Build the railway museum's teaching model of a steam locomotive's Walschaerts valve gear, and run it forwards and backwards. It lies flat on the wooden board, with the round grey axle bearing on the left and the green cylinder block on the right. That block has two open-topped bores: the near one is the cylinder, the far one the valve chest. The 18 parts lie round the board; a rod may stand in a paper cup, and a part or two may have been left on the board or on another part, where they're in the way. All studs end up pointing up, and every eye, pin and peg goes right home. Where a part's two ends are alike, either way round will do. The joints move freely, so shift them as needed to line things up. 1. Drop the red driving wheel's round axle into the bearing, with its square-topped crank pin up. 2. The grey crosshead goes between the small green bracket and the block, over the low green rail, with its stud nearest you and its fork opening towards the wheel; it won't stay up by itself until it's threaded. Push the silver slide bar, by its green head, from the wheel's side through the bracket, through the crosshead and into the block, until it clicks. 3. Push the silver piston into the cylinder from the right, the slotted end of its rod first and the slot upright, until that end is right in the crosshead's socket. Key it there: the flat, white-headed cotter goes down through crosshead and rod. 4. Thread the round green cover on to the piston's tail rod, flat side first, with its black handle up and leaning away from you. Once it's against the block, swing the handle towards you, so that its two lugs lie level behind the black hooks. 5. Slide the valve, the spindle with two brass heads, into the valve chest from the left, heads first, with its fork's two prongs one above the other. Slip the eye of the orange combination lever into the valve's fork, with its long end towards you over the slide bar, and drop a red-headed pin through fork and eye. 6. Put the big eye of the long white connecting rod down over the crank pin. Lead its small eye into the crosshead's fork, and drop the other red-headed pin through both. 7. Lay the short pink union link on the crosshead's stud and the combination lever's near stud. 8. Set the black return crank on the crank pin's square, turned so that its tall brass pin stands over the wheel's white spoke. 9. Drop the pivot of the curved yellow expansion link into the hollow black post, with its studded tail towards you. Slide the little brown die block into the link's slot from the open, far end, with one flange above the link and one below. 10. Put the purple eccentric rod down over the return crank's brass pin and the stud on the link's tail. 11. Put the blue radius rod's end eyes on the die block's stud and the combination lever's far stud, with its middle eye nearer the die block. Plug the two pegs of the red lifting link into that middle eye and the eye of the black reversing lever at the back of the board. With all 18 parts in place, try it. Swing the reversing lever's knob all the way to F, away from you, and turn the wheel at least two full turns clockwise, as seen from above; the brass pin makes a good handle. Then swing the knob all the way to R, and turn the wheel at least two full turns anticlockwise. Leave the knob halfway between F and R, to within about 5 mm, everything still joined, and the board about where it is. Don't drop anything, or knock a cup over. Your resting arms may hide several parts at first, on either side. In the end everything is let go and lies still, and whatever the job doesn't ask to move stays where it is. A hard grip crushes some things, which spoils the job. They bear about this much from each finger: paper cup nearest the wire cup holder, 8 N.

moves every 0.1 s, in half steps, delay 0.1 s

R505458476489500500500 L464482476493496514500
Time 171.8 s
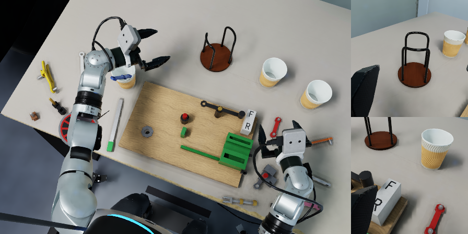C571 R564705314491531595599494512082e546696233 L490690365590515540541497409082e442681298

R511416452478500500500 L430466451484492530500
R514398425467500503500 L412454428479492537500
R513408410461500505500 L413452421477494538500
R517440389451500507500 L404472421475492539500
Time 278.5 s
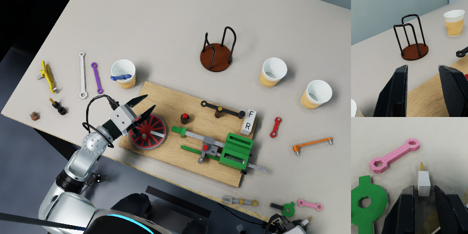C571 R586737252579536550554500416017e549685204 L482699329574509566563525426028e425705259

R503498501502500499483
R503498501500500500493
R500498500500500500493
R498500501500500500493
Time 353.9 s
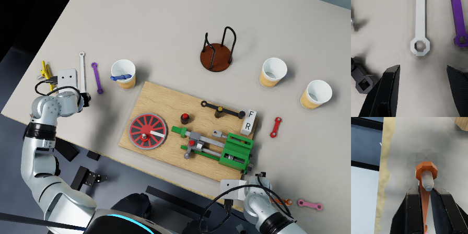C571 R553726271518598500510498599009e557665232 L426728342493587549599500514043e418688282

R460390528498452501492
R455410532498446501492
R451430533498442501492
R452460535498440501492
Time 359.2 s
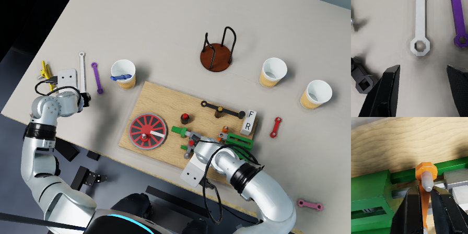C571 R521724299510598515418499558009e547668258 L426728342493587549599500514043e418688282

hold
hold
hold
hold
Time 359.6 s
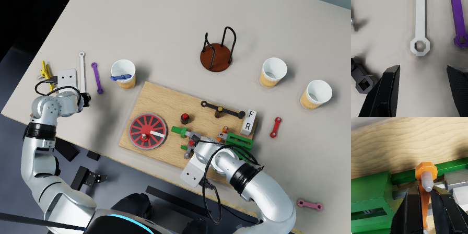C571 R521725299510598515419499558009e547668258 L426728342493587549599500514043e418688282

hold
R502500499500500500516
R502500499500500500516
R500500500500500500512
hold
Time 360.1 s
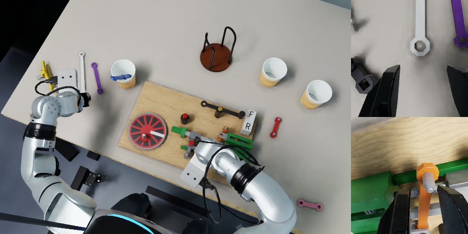C571 R521725298510598515419499558024e547668257 L426728342493587549599500514043e418688282

hold
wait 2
R497488499
R497474497
R492454497501504502509
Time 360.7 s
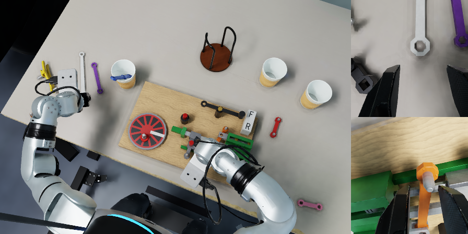C571 R521723298510598515418500558024e547667258 L426728342493587549599500514043e418688282

R488442496501508502509
R474454506501528502505
R464470517501546502500
R460480528501560502500e452476546
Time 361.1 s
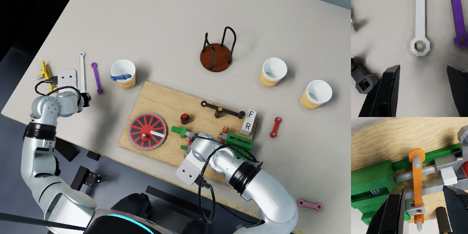C571 R516715299511598514426499567032e544663260 L426728342493587549599500514043e418688282

R464478532501568502500e443468545
R471484529500572500500
R470490528499574503500
R486490519500550500500
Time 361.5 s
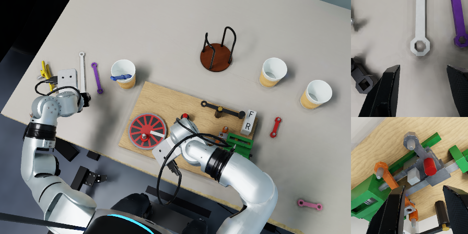C571 R508712304515599509456499590032e535660267 L426728342493587549599500514043e418688282

R501492513502526499500e482488508
R508494508502510499500
R506498504
R505500502
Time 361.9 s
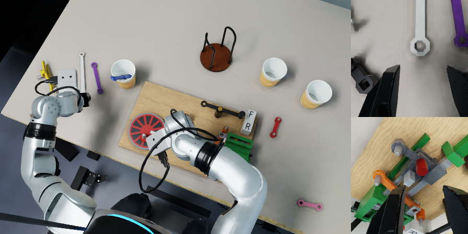C571 R508711305515599506466499594032e531659269 L426728342493587549599500514043e418688282

R505498502
R503498503
R503500503
hold
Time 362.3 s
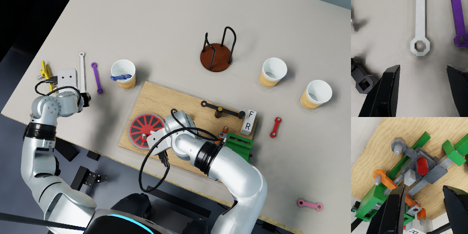C571 R508711305516599507467499594032e531659269 L426728342493587549599500514043e418688282

hold
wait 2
R501516502502502499494
R503530503503506497494
R503536503502508495500
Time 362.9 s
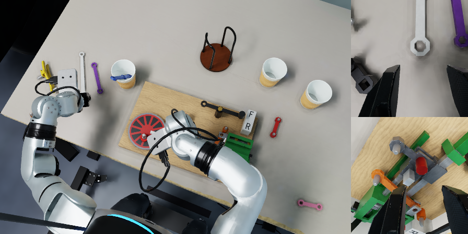C571 R508714305517598507469498595027e530660270 L426728342493587549599500514043e418688282

R505524502503504497500
R505520502e494494502
R505520502e494492502
R503522497
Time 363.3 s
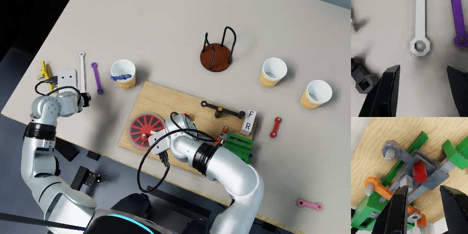C571 R509717306518598509470497595027e530661270 L426728342493587549599500514043e418688282

R503522497
R501516497
R501518497
R502518499
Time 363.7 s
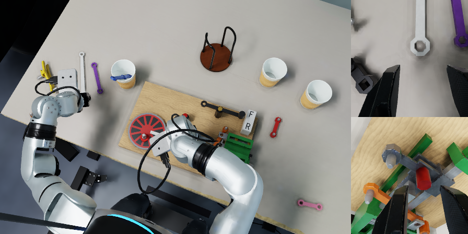C571 R510720306518598509470497595027e529661270 L426728342493587549599500514043e418688282

R502516499
R500510500499500498493
R500506500499500498493
R500504500
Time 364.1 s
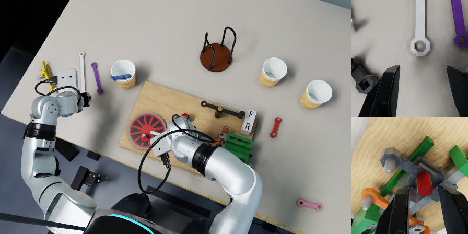C571 R510721306518598508470498595021e529662270 L426728342493587549599500514043e418688282

hold
hold
hold
R499502498500500500480
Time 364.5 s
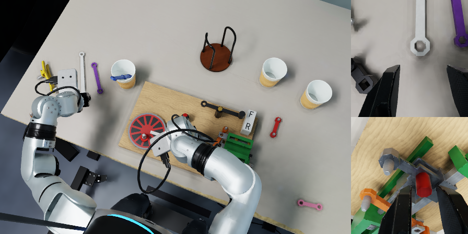C571 R510722306518598508470498595016e529663271 L426728342493587549599500514043e418688282

R499500498500500500480
R499500498500500500489
R500500500500500500489
R500500500500500500489
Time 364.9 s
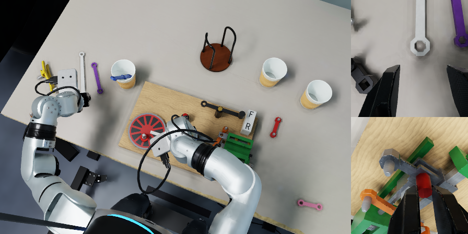C571 R510721306519598508470498595012e529662270 L426728342493587549599500514043e418688282

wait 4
R502490499
R502480499
R500470500
R498466501
R498466501
R498468501
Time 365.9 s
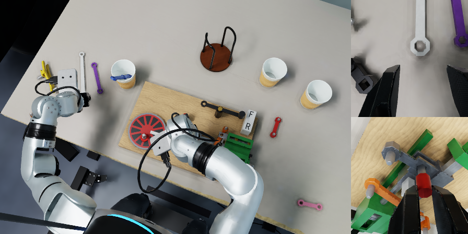C571 R510716306519598508470498595012e529658270 L426728342493587549599500514043e418688282

R502444521
R507422538e483448496
R529416553500498504490e485450495
R549426551495494504490
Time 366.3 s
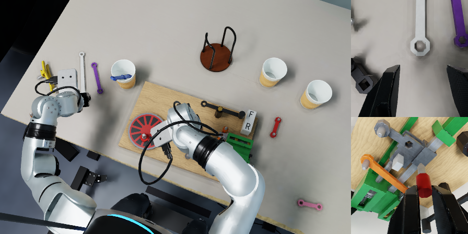C571 R513704313518598509469497595012e529654269 L426728342493587549599500514043e418688282

R569468536493494505490
R576494522497496503490
R570512508498496501490
R545508505
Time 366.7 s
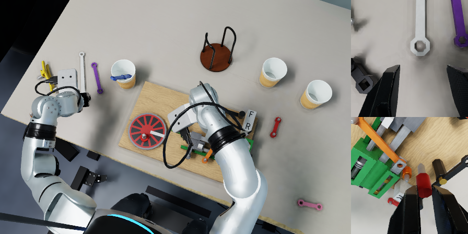C571 R524702316516599506467499594012e530653269 L426728342493587549599500514043e418688282

R527514497500496500490
R522522491e513492490
R521526487e515492489
R514524486
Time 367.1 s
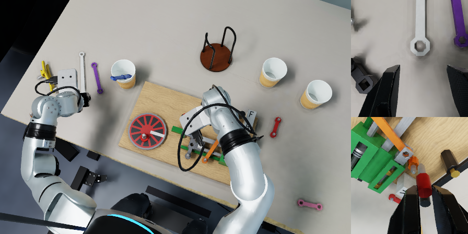C571 R529706315516598506465500594012e533654267 L426728342493587549599500514043e418688282

R511518491
R510514494
R510512494
R510512494
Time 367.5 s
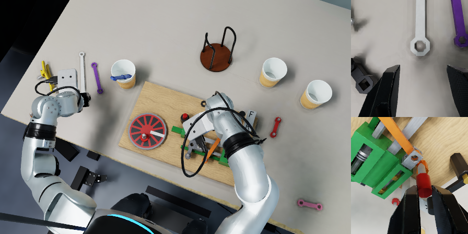C571 R530709313516599506465500594012e535654266 L426728342493587549599500514043e418688282

R510512494
R511510495
R508504499
R504500500
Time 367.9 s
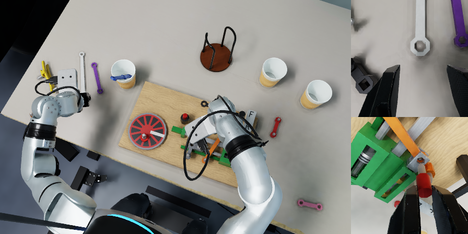C571 R531711312516599506465500594012e536654266 L426728342493587549599500514043e418688282

R503498503
R503498503
R505498502
hold
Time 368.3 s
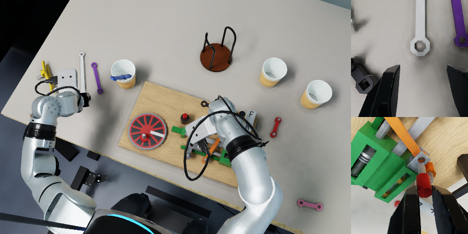C571 R531711312516599506465500594012e536654265 L426728342493587549599500514043e418688282

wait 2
R498502501502500499490
R496506502503500497490
R496504502
R498502501
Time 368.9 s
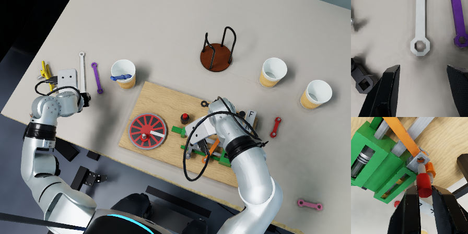C571 R531712312517598507465499594012e536654265 L426728342493587549599500514043e418688282

hold
hold
hold
hold
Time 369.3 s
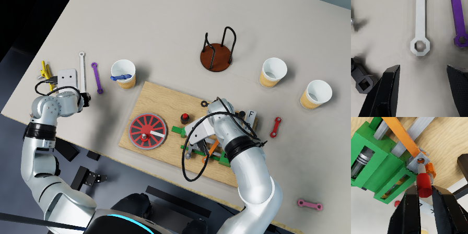C571 R531712312517598507465499594012e536654266 L426728342493587549599500514043e418688282

R500502500501498497490
R500506500
R498508501
R500508500
R500510500
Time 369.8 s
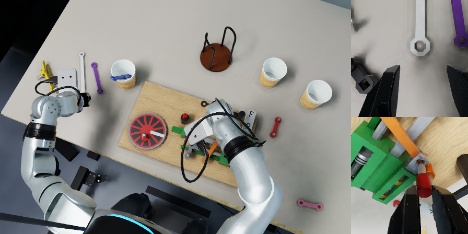C571 R531713313518598508464499593012e536654266 L426728342493587549599500514043e418688282

R502510499
R502512499
R502512499
R502512499
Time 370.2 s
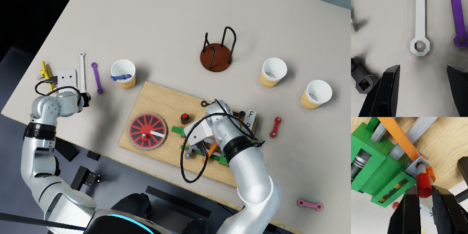C571 R531714313518598508464499593012e536655266 L426728342493587549599500514043e418688282

R502512499
R502512499
R500510500
R500514500
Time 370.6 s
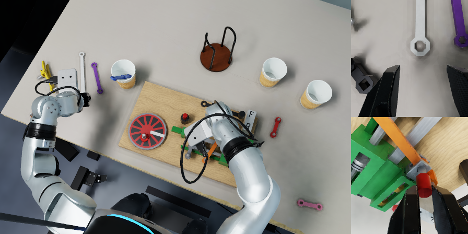C571 R531716312518598508464499593012e536656266 L426728342493587549599500514043e418688282

R500516500
R502514499
R502510499
R502510499
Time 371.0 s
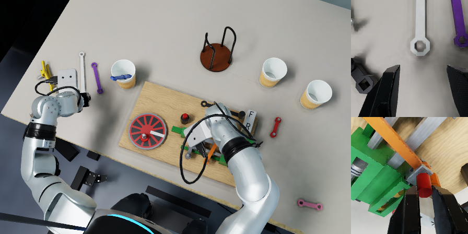C571 R531718312518598508464499593012e536657267 L426728342493587549599500514043e418688282

R502508499
R502506499
hold
hold
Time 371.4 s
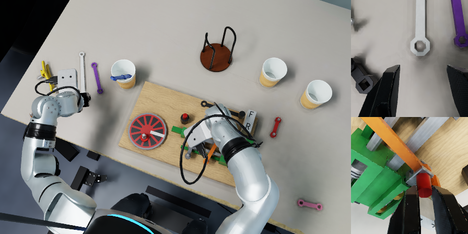C571 R531719312518598508464499593012e536658267 L426728342493587549599500514043e418688282

hold
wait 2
R500500500501500497516 L499518513500500500493
R500500500501500497516 L498536527500500500493
R496484500500500500512 L493546529
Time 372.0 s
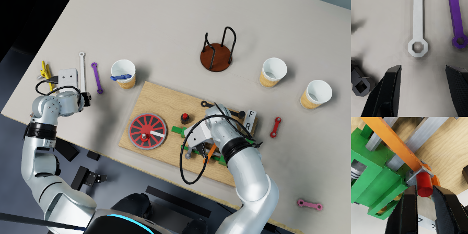C571 R532719312519598508465499594025e536657266 L427730344495587550599498513037e419688283

R488466498 L492546523
R510456492501502502500 L494536516
R533456486500508500500 L495528515
R556478479500514500500 L497516508501500502494
